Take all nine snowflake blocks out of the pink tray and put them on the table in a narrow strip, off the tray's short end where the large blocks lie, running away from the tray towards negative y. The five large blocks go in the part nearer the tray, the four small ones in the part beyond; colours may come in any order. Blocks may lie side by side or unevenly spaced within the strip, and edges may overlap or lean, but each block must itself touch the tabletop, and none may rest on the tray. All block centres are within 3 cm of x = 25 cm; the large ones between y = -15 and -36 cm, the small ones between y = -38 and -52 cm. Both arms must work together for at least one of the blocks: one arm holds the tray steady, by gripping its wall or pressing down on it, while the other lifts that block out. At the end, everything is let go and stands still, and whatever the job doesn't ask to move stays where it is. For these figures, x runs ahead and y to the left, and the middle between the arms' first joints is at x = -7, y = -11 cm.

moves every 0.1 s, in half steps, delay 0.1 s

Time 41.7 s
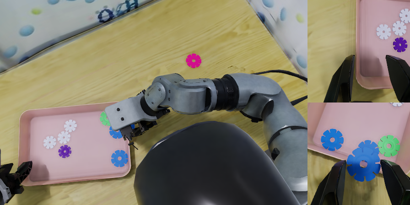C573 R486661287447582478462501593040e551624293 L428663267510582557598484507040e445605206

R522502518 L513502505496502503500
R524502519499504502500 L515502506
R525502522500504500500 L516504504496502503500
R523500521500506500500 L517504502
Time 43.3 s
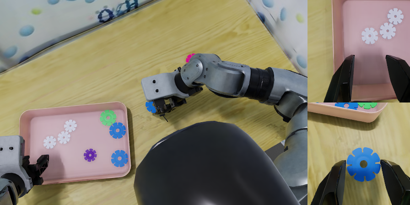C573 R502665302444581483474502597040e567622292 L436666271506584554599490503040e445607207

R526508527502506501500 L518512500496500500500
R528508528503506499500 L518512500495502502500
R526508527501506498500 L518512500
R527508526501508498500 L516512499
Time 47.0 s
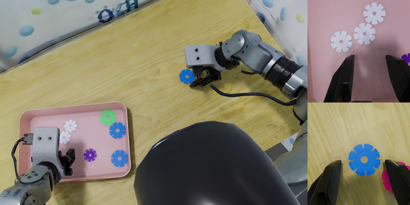C573 R525673323443582494492502600051e575621289 L447674275503587549600497499040e445617212

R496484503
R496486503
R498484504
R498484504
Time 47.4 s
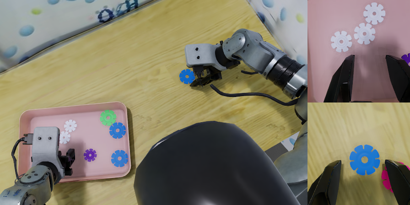C573 R525672323443582494492502600051e575620289 L447674275503587549600497499040e445617212

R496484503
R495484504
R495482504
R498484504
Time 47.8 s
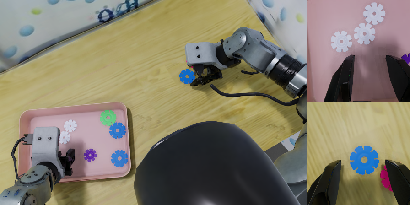C573 R525670323443582494492502600051e575619289 L447674275503587549600497499040e445617212

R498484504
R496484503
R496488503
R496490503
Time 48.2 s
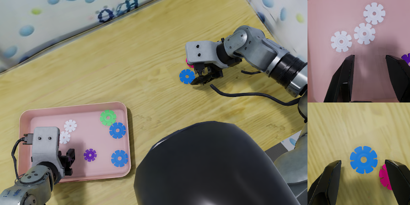C573 R525669323443582494492502600051e576619289 L447674275503587549600497499040e445617212

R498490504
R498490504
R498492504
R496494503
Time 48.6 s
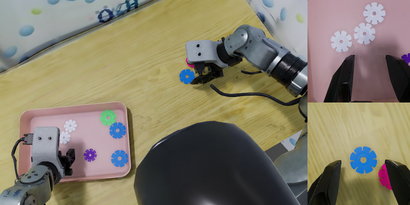C573 R525669323443582494492502600051e576618289 L447674275503587549600497499040e445617212

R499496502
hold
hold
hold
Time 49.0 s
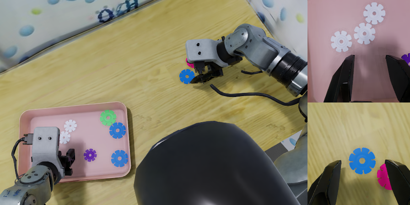C573 R524668323443582494492502600051e576618289 L447674275503587549600497499040e445617211

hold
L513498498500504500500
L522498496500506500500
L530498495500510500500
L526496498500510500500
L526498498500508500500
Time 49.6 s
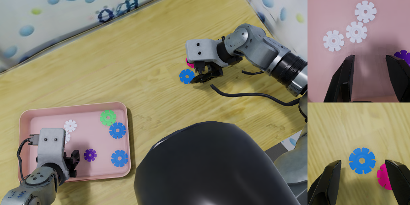C573 R524668323443582494492501600051e576618289 L451674275505587549600497494040e445617211

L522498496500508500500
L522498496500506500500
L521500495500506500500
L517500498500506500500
